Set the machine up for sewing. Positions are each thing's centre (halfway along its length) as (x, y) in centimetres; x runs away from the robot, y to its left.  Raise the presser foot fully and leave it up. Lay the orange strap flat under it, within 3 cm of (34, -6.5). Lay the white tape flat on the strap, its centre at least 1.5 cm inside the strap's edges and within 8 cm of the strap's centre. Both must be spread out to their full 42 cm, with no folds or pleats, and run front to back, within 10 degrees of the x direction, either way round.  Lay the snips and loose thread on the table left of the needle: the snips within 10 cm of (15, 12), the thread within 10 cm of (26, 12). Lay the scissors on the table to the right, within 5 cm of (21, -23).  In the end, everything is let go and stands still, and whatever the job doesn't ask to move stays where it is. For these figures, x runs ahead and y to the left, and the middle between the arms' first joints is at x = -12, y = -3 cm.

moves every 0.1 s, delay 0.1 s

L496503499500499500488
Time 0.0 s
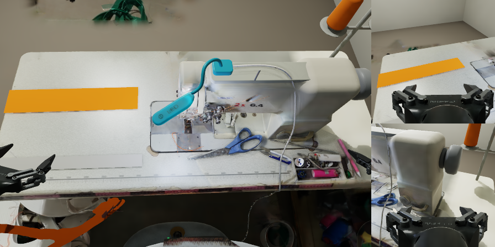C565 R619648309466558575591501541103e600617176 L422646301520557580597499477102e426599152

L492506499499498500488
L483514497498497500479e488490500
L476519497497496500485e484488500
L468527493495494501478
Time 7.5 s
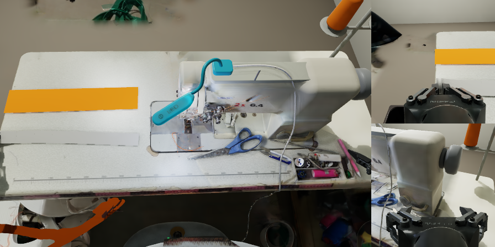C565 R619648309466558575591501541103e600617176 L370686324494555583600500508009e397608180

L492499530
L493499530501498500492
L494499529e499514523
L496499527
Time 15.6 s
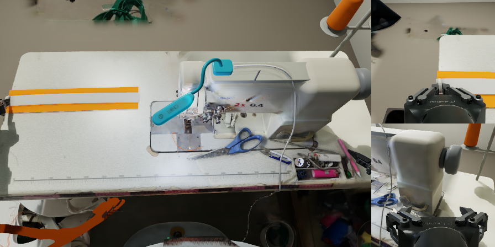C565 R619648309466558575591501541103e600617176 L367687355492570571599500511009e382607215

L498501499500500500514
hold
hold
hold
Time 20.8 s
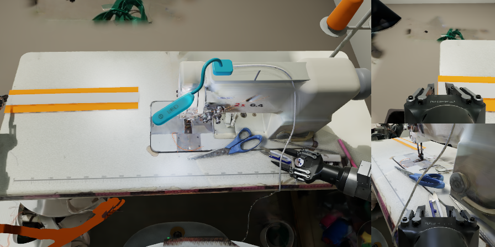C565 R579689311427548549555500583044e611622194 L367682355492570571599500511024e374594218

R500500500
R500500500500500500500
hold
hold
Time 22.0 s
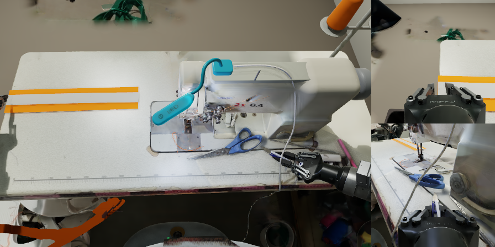C565 R578689311427548549555500583016e611622194 L367682355492570571599500511024e374594218

R501496500
R502493499
R507491496
R511490492
R509494494
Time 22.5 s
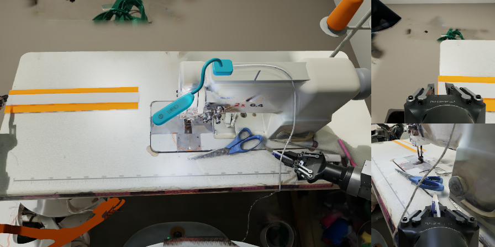C565 R580686310427547549555500583016e612621193 L367682355492570571599500511024e374594218

R503498498
hold
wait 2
R504498496 L506499499500502500505
R507496494 L513499498501505499505
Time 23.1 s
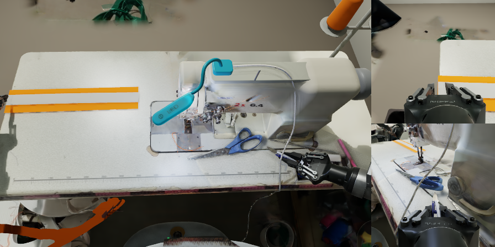C565 R581685309427548549555500583016e613619192 L367682355492570571599500511025e374593217

R515493488 L527498497502510498508
R519489484 L536497495502513497506
R522487481499499499490e515478488 L548495493503518497508
R520484480e518474488 L554495492504520496506
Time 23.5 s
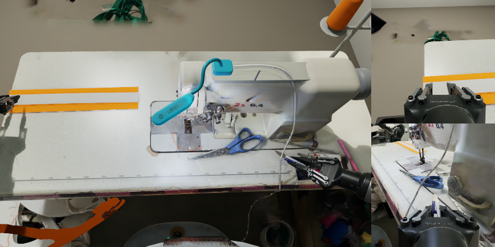C565 R587681304426547548555501583016e615616189 L378680354506567574600497495033e373590217

R515481480500496499490 L557496491504521496508
R508478480500495499490 L556495491504521496506
R496480486500495499490 L556494491504521496508
R484484488500495499490e512478492 L555493493505520496506
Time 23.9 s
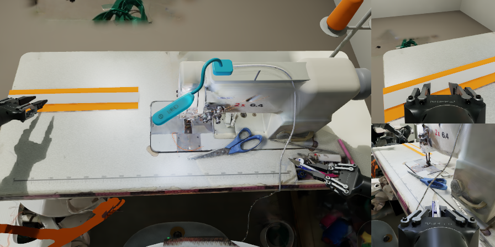C565 R592673297424548544551500586016e620607185 L401678351532562572593493465041e372588217

R470490492500495500490e510482494 L555493493505520496506e507517504
R460496492499495500490 L556495492504520495500e509522506
R454499494500495500490 L554496495504519495500
R452499496500495501490 L553499495504519496500
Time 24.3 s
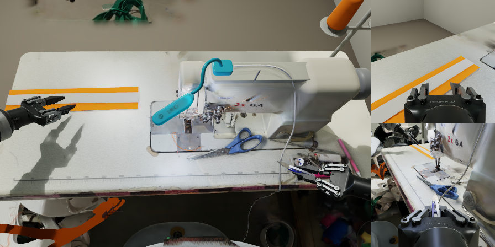C565 R580669294422549540546500589016e622603183 L424675347556554563578491439048e374594219

R449502498500493501490 L553503495504518496500
R448505500501491500490 L553505495504517497500
R446507501501489501490 L554507495503517497500
R446509501500488501490 L554506495503517496500e522530522
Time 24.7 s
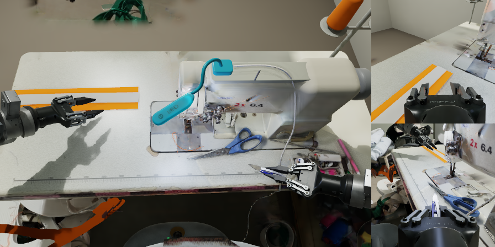C565 R560671294418549531536500593016e622606186 L447676345573548548559492419048e380604227

R447510502500488500490 L553506496504517496500e524530523
R446510502500488500490 L553507496504517496500
R445508502501490501490 L552507496503517497500
R445507501501492501490 L552508495503517497500
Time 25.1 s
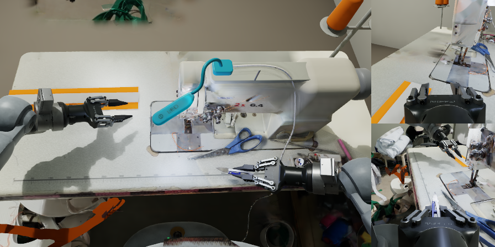C565 R539676294415549517520500598016e621615197 L470678342586541530536494407048e389615237

R445505500500494501490 L553508495503517497500
R444503500500496501490 L553509495503517497500
R443502499500496501490 L546507496503514497500e533516530
R443502498500496501490 L539507497502512498500e530512527
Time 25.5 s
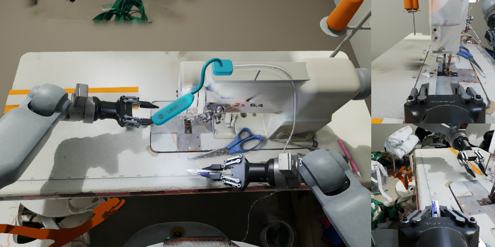C565 R518679294414549511512501599016e614624204 L492681340593536510511499401048e401622250

R443502499501496501490 L526505498501509498500
R443503498501496501490 L517503500501506499500
R448505499 L506505499
R452506499500498501490e468519511 L503502498
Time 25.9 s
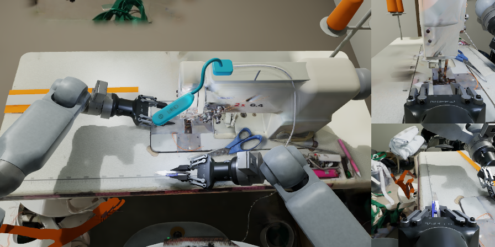C565 R496680293413549507507500600016e604633211 L502682340594534500500501400048e409624258

R457509499
R461509500 Le495495503
R469511500 Le495494504
R473511500
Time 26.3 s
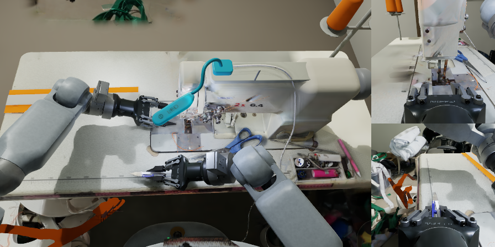C565 R480684293413548505506500600016e593638214 L502683339594534500499500400048e409624259

R482511500
R489509499
R496507500
R498504500e505499507
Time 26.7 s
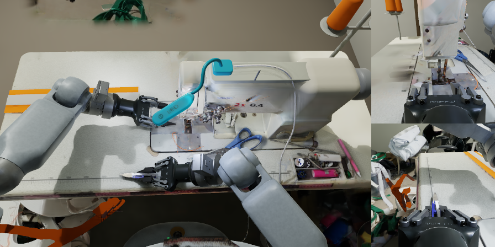C565 R474687293413548505506500600016e589640216 L502683339594534499499500400048e408623259

R499502501e506499507
R500502499 Le496496503
R499501500500500500521 Le497496503
R499501500500500500521
